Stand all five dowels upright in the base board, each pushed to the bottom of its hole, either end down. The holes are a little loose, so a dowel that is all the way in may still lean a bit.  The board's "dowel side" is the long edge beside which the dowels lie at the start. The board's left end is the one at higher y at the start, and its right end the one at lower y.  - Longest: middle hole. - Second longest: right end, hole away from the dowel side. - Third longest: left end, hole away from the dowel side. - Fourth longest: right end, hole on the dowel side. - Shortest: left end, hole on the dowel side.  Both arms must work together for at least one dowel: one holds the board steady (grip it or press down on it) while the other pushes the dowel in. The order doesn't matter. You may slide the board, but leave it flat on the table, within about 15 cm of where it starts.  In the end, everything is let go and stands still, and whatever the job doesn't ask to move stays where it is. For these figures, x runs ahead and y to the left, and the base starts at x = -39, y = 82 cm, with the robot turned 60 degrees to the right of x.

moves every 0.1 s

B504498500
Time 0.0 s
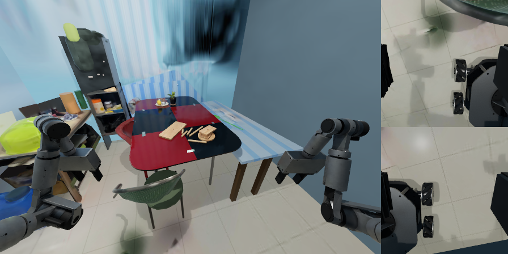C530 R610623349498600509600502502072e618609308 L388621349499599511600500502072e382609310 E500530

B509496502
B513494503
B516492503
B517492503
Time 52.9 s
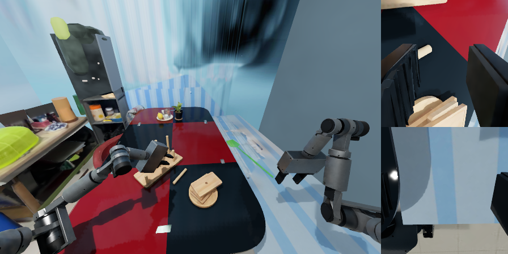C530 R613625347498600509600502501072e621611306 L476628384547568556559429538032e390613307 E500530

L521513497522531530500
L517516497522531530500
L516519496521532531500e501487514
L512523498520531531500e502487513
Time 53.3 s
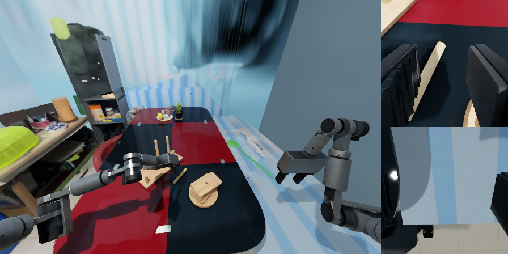C530 R613625347498600509600502501072e621611306 L484636382542570557590463479032e389606314 E500530

L511525498520531530500
L509532501515524524500
L509538504510517517500
L508529505505509509500
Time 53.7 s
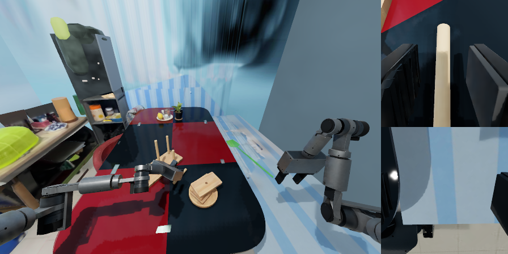C529 R613625347498600509600502501072e621611306 L488649383539571558584497446032e390602318 E500530

L504518506
L502509503
L500502500
hold
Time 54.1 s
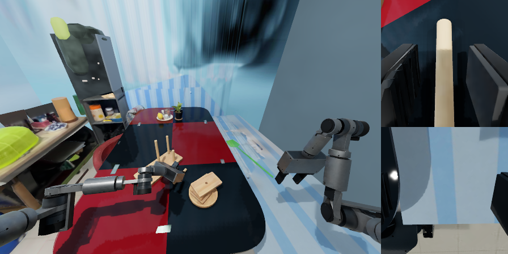C529 R613625347498600509600502501072e621611306 L489653385539571558583500445032e392603318 E500530

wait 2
L503501503
L505502506
L507506510
L510510513
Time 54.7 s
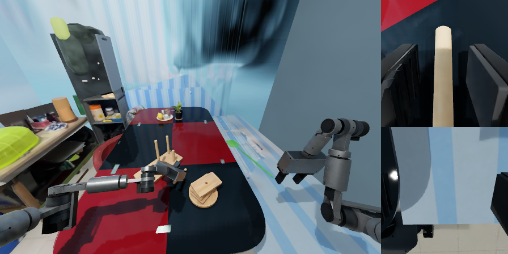C529 R613625347498600509600502501072e621611306 L491655388539571559584500445032e395602318 E500530

L508511509
L504512505
L502510502
L500506501
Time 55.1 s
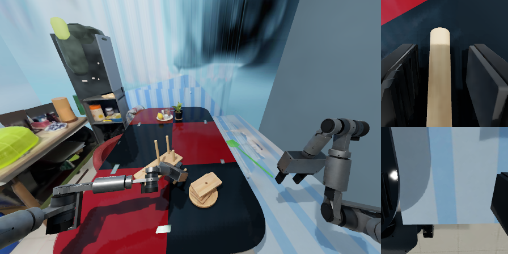C529 R613625347498600509600502501072e621611306 L493659390539571559583500445032e398603318 E500530

L500503500500499500467
L500501500500499500467
L500500500500500500486
L500500500500500500486
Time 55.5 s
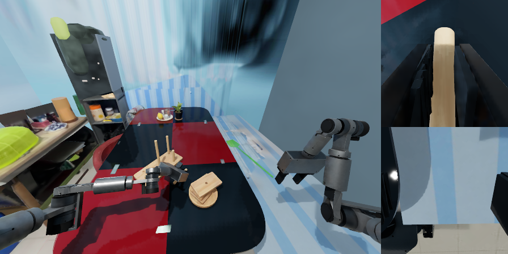C529 R613625347498600509600502501072e621611306 L494659390539571559584500445014e398603318 E500530

L500500500500500500486
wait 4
R490500502500500500460 L498490500
R481500505500500500460 L496480500
R462502510500500500460 L486469498504510508490
